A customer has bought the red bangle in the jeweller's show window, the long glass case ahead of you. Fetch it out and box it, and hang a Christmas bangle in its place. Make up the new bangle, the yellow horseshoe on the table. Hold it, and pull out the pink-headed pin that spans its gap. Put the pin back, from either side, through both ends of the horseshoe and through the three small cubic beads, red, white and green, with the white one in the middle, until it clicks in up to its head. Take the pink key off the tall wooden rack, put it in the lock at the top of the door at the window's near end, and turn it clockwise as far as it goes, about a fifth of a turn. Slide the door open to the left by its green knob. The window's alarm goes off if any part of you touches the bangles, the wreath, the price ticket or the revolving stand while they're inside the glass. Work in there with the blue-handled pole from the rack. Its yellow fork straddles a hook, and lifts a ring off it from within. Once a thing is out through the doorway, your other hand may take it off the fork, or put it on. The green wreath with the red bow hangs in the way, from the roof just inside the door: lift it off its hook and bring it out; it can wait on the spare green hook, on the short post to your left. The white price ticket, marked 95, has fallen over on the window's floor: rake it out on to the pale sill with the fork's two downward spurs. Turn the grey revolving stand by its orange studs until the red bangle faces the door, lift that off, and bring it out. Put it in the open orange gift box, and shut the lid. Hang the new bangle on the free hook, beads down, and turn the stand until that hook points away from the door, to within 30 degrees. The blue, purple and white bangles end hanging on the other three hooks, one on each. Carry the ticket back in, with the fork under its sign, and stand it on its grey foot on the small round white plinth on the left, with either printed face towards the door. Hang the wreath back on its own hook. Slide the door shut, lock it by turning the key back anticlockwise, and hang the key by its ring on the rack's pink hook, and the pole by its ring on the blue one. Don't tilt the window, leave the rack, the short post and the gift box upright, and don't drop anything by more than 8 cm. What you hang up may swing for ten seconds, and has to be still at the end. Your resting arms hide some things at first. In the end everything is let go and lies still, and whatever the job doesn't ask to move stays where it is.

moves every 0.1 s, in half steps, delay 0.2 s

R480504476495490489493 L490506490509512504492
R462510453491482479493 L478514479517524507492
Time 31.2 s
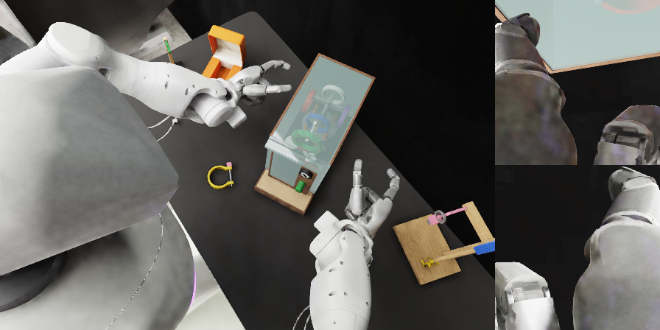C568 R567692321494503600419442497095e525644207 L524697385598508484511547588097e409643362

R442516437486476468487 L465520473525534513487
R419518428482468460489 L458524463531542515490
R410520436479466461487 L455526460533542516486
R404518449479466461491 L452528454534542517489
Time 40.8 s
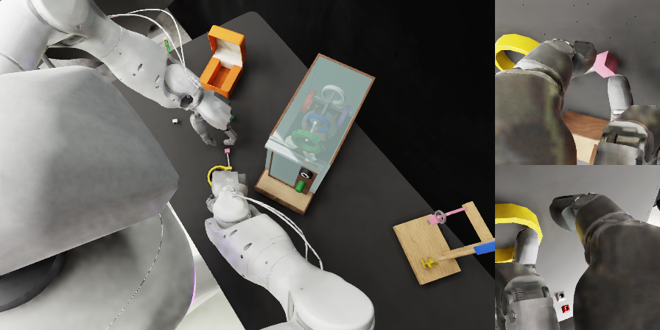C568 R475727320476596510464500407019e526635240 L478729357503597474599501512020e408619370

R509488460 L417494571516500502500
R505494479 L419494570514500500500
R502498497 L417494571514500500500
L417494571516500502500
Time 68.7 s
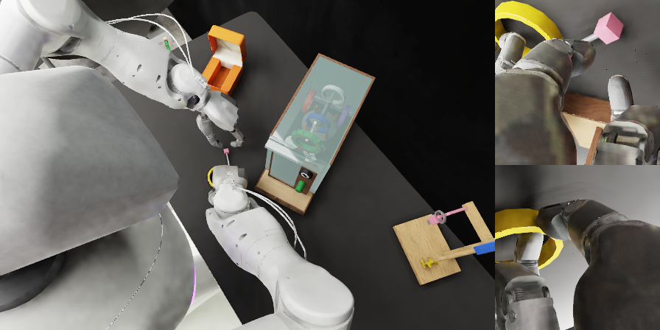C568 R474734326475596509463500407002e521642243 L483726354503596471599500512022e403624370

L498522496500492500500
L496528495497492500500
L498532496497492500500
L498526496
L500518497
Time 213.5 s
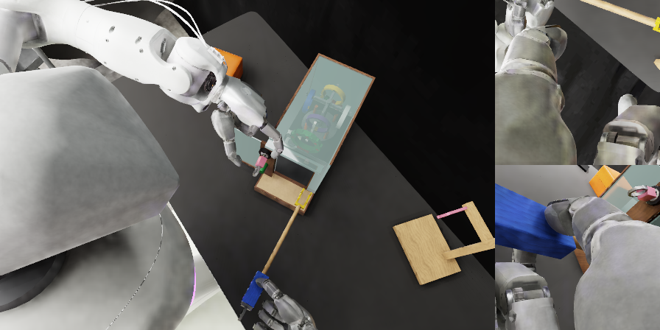C568 R502695260426499567511401510012e525602182 L501668321511579440597506525062e394618371

R532490513496542527491 L493504468447470502491
R535486520496542527491 L490514486449468506488
R537484527496542527491 L488522504450466508492
R541480536497542525491 L487520508450464508490
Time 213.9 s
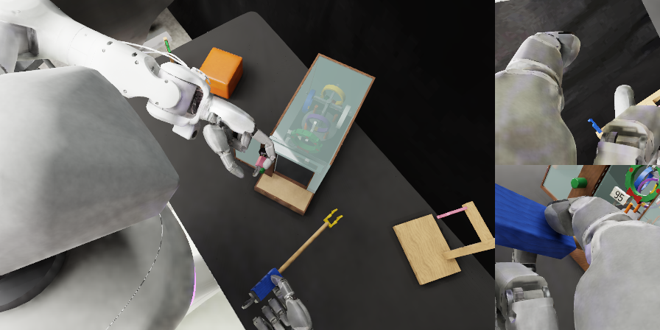C568 R511693262457490590536407507012e520605174 L499668313530545416587525544040e387625370

R540476543499542526491 L486516510449466510492
R542472547500542527491 L484514508450466511489
R543472550500542527491 L484512508451466510492
R545470554501542526491 L481524513452464512491
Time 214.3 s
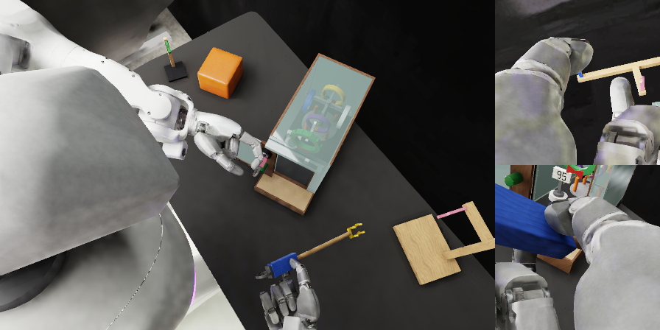C568 R520688271491486599555417493012e519606173 L496671315551514415571549550023e381631367

R545470557503542524491 L477536518452464515494
R547470555504542525491 L479538522454464516495
R547470555504542525491 L483540527453464518500
R549470552505542523491 L495538531454464516496
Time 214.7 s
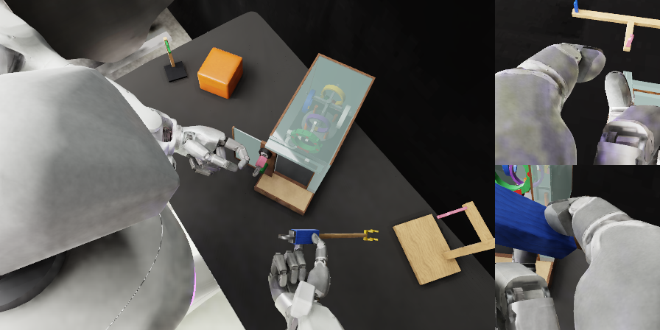C568 R531681283528486595564429471012e523605178 L493677318572491432552573544007e376635365

R550472550505542523491 L506536533455462515500
R552474544508542523491 L506546529454462516500
R553474540509542521491e516510536 L507556525453464518500
R556474535508542523491e514512532 L514566522454466516500
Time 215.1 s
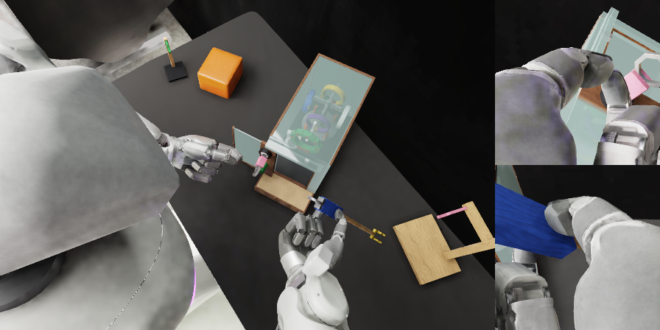C568 R543674294560490580562443446012e528604187 L492685325590481461531591526000e375641361

R560476530510542524491 L519574521454466516500
R564478521513542524491 L525572523452468515500
R567480513514542522491 L533568526454470514500
R577484496515540523491e500532500 L529550518467478508500e517544466
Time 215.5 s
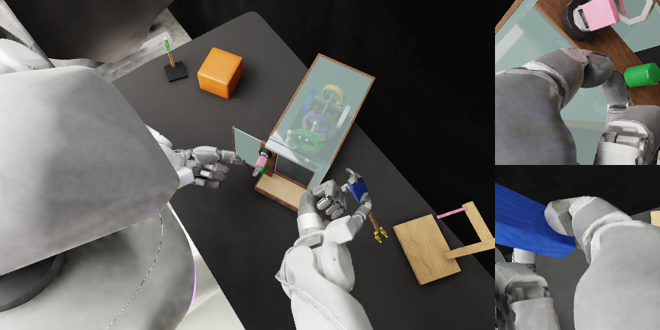C568 R554669301581497558551456426012e531606194 L495698331598484490516599502000e378649357

R586484483518538523491e490570473 L522534511477486505500e509536470
R591496455518530523491 L514522500488492504500
R589506433521520522491 L516504492
R584510420519510518491 L523500485
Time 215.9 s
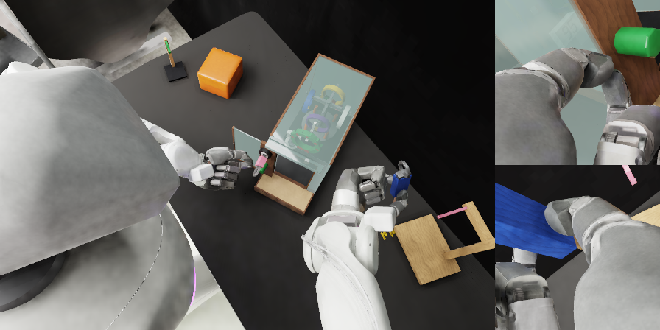C568 R574664299595508529530477407012e530615193 L501710335599492511511597477000e382659351

R578516411516500516491 L533500482
R568516411515494513491 L542500476
R561518411512492511491 L547498472
R545514434507492507491 L548498470e536530467
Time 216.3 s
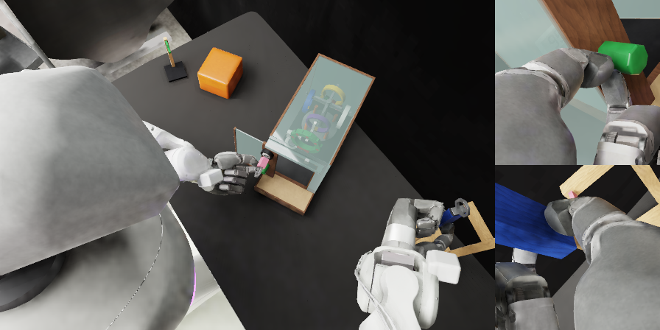C568 R592664283595516527528494404012e522625180 L507710332599492512511597477000e387662348

R530510455507494505491 L548498470e536530464
R512504479 L548500468
R502502494 L550498472
L538498478
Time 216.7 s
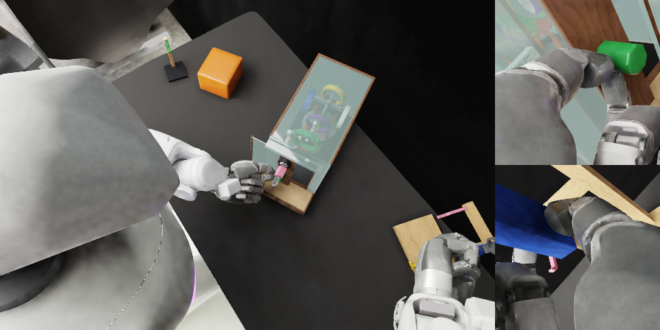C568 R601666270593519532533502406012e518626174 L517710326599492512510597477000e396667342

L527498483
Re494518501 L517500490e511512478
Re493520500 L510500493e502512480
R497508500 L503502495
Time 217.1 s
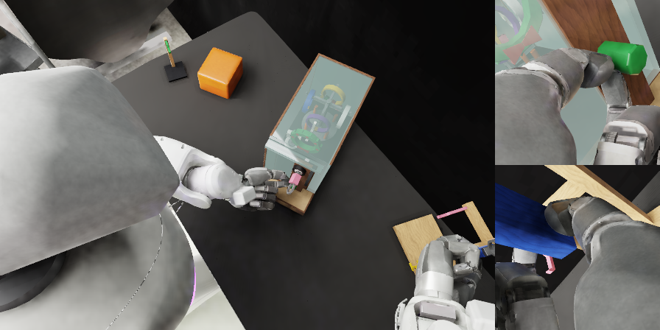C568 R601666270593519532533502406012e518626174 L525710322599492512511597477000e403669338

hold
hold
hold
hold
